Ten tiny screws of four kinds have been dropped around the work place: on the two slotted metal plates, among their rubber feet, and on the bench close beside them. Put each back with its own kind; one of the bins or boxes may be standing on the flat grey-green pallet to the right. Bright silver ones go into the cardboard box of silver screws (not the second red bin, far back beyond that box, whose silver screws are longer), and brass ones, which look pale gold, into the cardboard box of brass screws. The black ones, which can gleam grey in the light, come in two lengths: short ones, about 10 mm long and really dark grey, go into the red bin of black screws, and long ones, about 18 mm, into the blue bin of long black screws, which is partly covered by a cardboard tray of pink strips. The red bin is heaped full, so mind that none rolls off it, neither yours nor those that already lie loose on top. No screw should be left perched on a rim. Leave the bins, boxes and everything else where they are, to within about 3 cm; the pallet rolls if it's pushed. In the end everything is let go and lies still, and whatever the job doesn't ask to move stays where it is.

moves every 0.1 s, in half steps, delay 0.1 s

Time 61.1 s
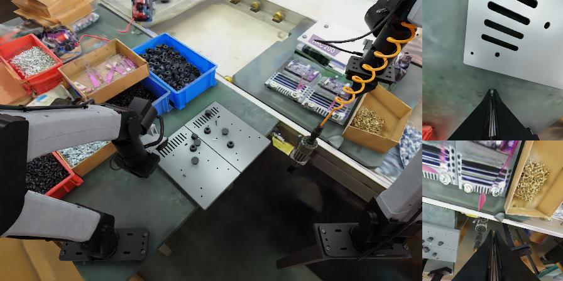C558 R602620359497600495591501458005 L454656317499600498590500457004

R572538498505492498496
R568550497505492498496
R570550502507492498496
R572550507508492497496
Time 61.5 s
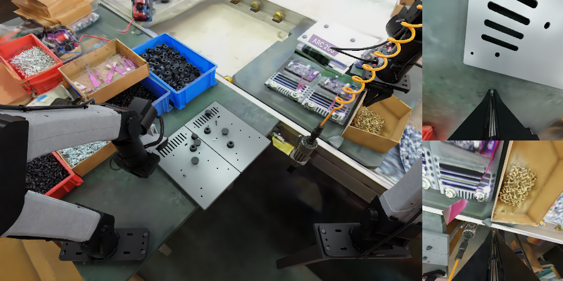C558 R613627357496600494591501458005 L454656317499600498590500457004

R572554509508492497496
R565556509505492498496
R546542508505492498496
R538536507508494497496
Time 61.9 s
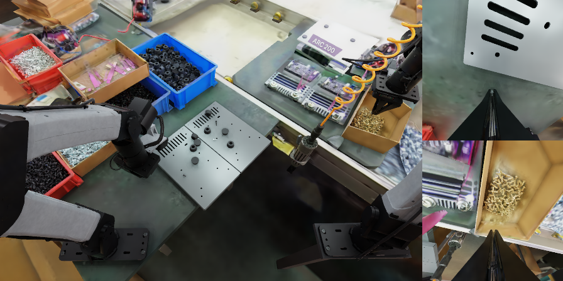C558 R623635357495600494591502459005 L454656317499600498590500457004

R530530505508494497496
R529530503505494498496
R530528505505496498496
R525524503
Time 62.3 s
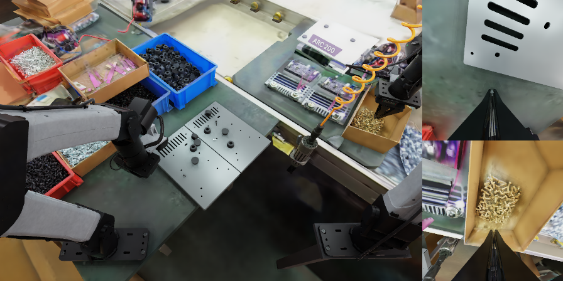C558 R628639357496600496592502460005 L454656317499600498590500457004

R516524502
R510520502
R508522501
R509524499
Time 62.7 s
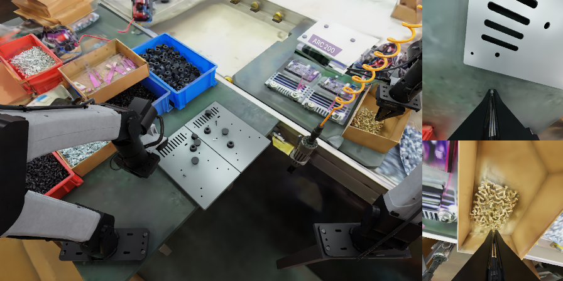C558 R629642358496600496592502461005 L454656317499600498590500457004

R510524497
R509516499
R506510500
R506506500503498497514
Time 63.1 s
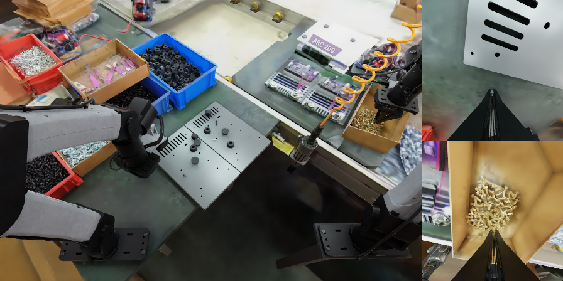C558 R630644357496600496592502461005 L454656317499600498590500457004

R504504500503498497512
R505504498501498498509
R503504497
R504502500
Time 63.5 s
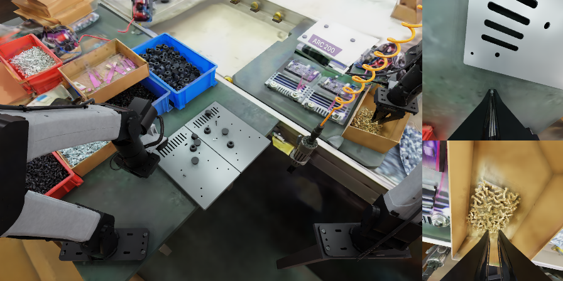C558 R630645358496600497592502462016 L454656317499600498590500457004

R503502499
hold
hold
hold
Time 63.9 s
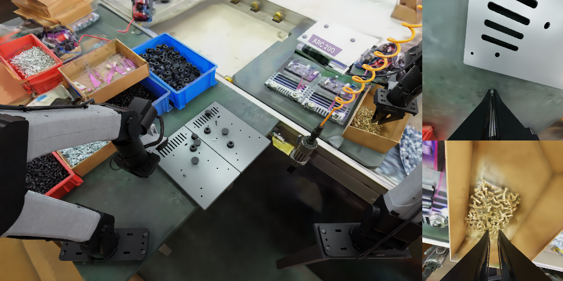C558 R630645358497600497593502462016 L454656317499600498590500457004

hold
R501478498 L498482499
R500460500 L498464499
R500428500502502501517 L496444500
R503400503503502499517 L492434499
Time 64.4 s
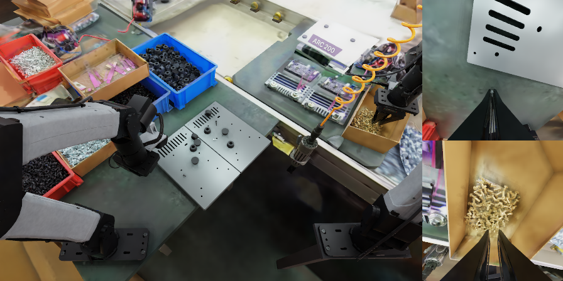C558 R630643357496600495592502462024 L454651318500600500590500457004

R501396503504500500521 L469442503
R498400495503500499512 L446452506493500502496
R494428489500500500506 L427462510492502503496
R493450486 L426468514493508502496
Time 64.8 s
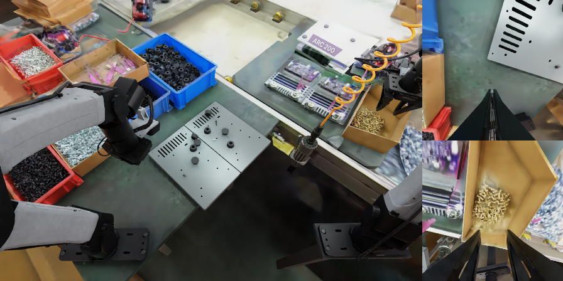C558 R631632359497600497592502462044 L447642322500600501592500462004

R494466489 L427470516493512502496
R496470494 L426474518494514500496
R498470499 L427478521494514500496
R499470502505500498500 L427482521494514500496
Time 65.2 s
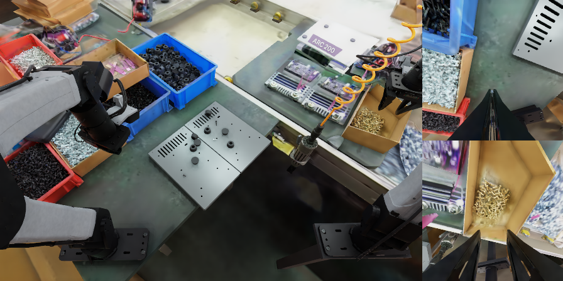C558 R630631357496600494592502462044 L435636326500600501593501462004

R499472502507500498500 L428490523494514500496
R499480502505500498500 L428498525494514500496
R499490502 L451504515494512500496
L456510513496512499496
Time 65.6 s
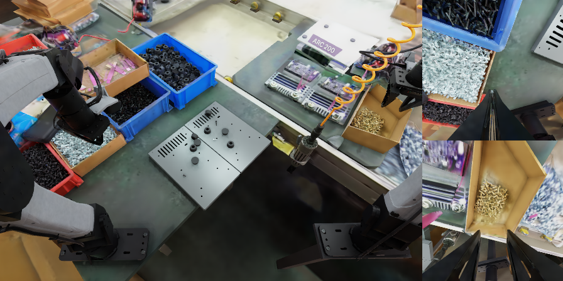C558 R631627357497600497592502462044 L423634331499600499592500461004

R499506502 L461512512496510499496
R499506502 L455514516498508499496
R499506502 L464512516498506499496
R499506502 L475518514500508500496
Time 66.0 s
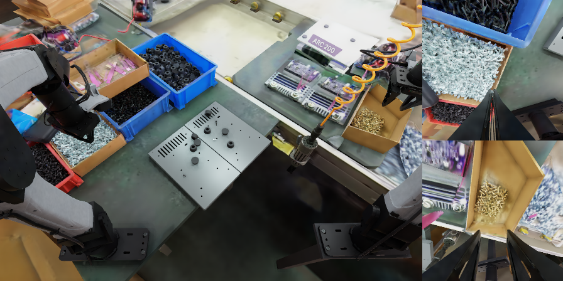C558 R631627357497600497592502462044 L417635333500600498592499460004

R499506502 L481520514500508500496
R500506500 L482524512
R500506500 L480524512
R500506500 L480524512
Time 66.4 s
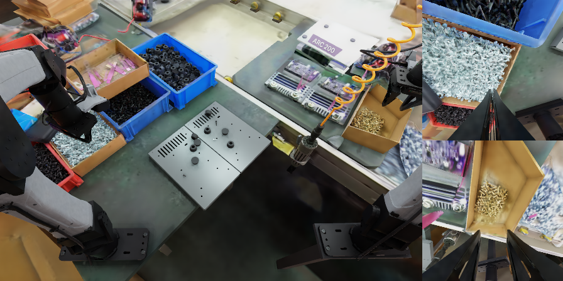C558 R631627357497600497592502462044 L415637334500600497591499458004

R500506500 L483524510
R500506500 L483524510
R500506500 L486522507
R500506500 L490518504
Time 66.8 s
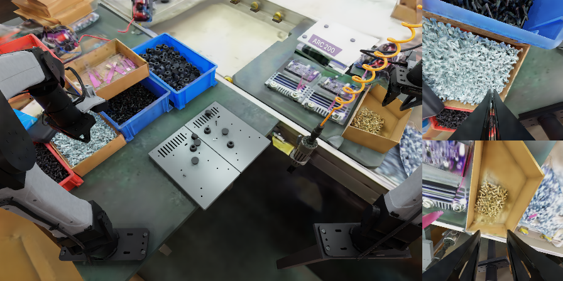C558 R631627357497600497592502462044 L413639335500600498591500458004

R500506500 L493516502
R500506500 L494514500498502499514
R500506500 L496514500499502497512
L496512499499502497509
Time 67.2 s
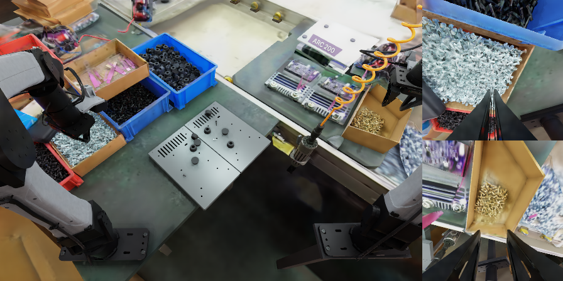C558 R631627358497600497592502462044 L412640336499600498590500457016

L499508497
L503504497
L504504495
L504504495
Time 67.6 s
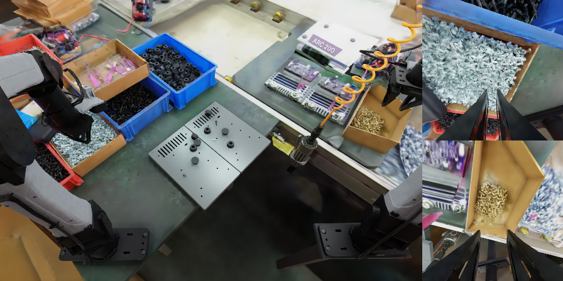C558 R631627358497600497592502462044 L412640336499600498590500457016

L503502497
hold
hold
hold
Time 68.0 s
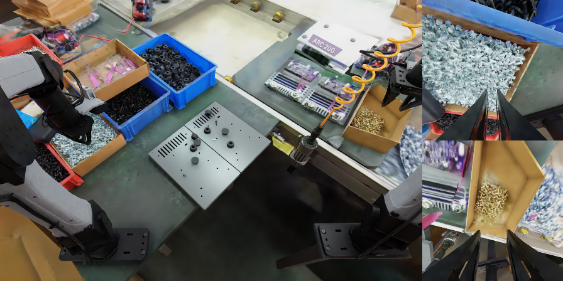C558 R631628358497600497592502462044 L412641335500600498590499456016

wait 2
L508486501
L516472504
L539460511499494502508
L559448519501488503508
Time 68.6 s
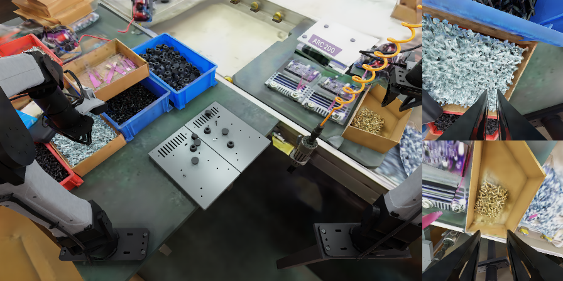C558 R631628358497600497592502462044 L414640335501600497590498457019

L576444526503484503500
L577442524504480501500
L575444521504476501500
L575446521504476501500
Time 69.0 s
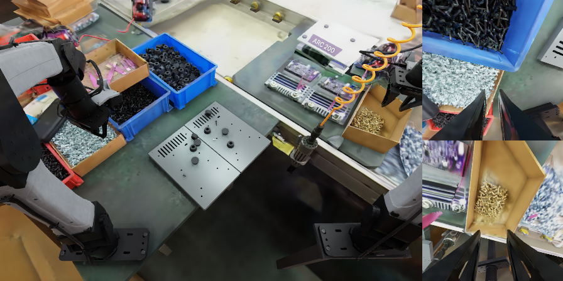C558 R631628358497600497592502462044 L426635339501600497591498460023

L580458521504476501500
L582468522502474501500
L582480522501474503500
L581488524499474502500
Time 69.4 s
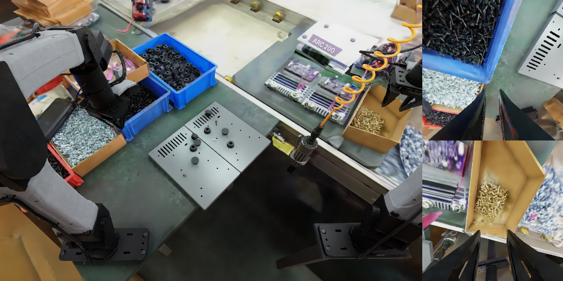C558 R631628358497600497592502462044 L440630343500600498594499466023

L583496524499474502500
L580498525501474503500
L581496528502474501500
L583496531504474501500
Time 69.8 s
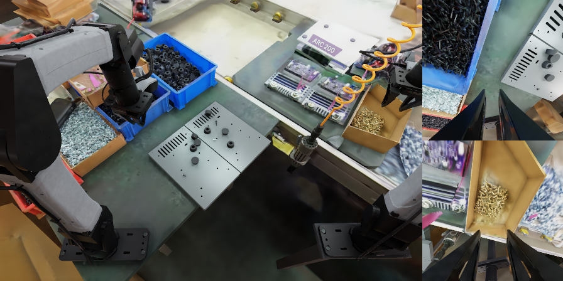C558 R631628358497600497592502462044 L453632346500600496596499473023

L582498532504474501500
L583498531504476501500
L583500531504476501500
L585498529504476501500
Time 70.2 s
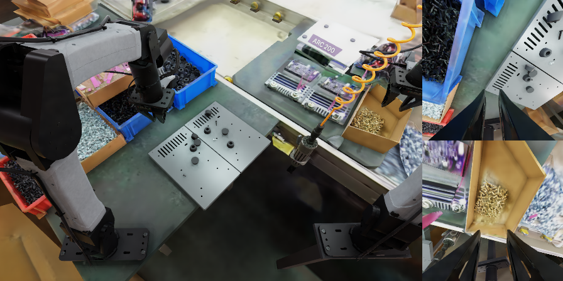C558 R631628358497600497592502462044 L467633350500600497598499481023

L585500529504476501500
L584500527501476503500
L582500526501476503500
L581500524501476503500
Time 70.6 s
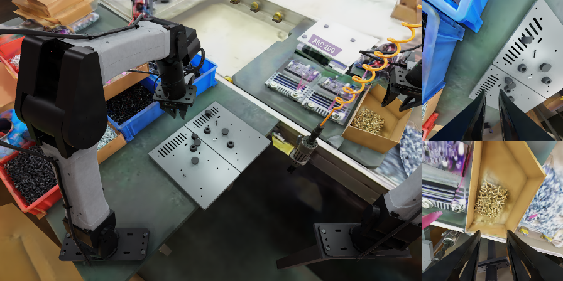C558 R631628358497600497592502462044 L481634355501600498599499489023

L580502521501478503500
L576502519500478504500
L553500512499482504500
L544504509499484504500
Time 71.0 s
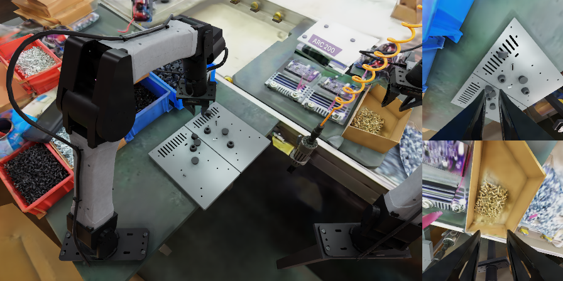C558 R631628358497600497592502462044 L494636359502600499600498496023

L535504505498486506500
L536504508500488504500
L534506507500490504500
L525504501500492504500
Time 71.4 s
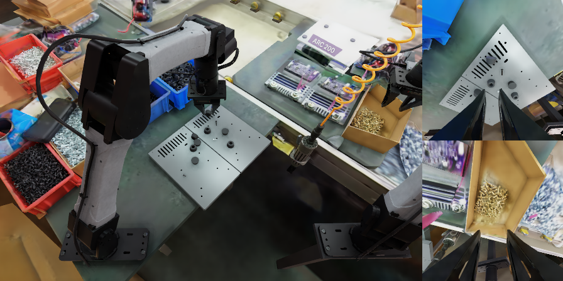C558 R631628358497600497592502462044 L499637360502600497600498502023

L521502502500494504500
L518502503500494504500
L520502504500496504500
L520504504
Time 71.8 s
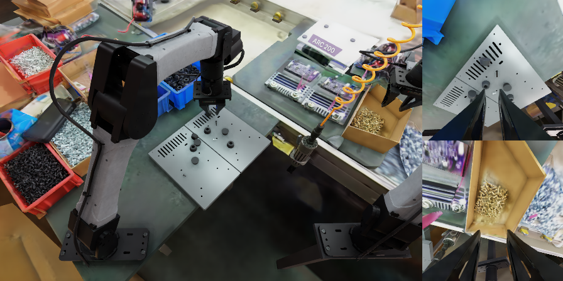C558 R631628358497600497592502462044 L502638361502600497600498504023

L521504502
L515504500
L511502500
L507498498
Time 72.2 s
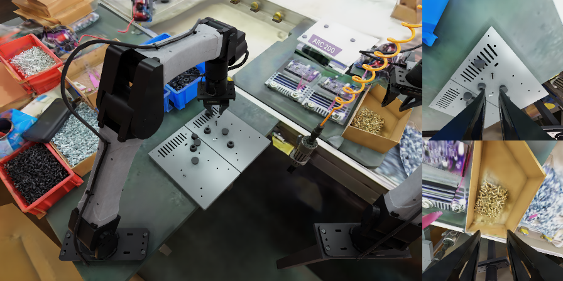C558 R631628358497600497592502462044 L504639361502600497600498504023

L504498500
L504498500
L504498500
L504498500
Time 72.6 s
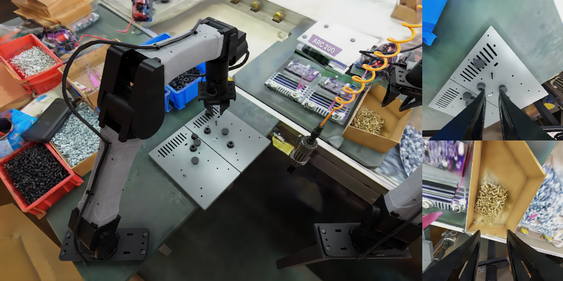C558 R631628358497600497592502462044 L505639361502600497600498504023

hold
hold
L495500502
L497500503
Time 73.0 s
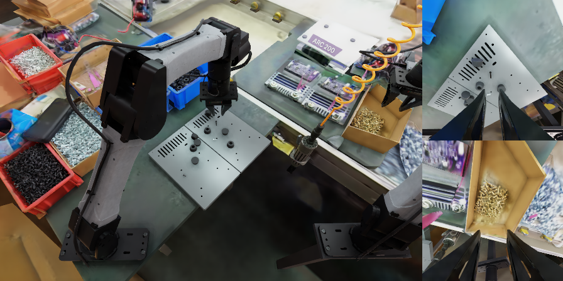C558 R631628358497600497592502462044 L505639361500600497600500504023

hold
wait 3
L499526502
L497546503
L496560505
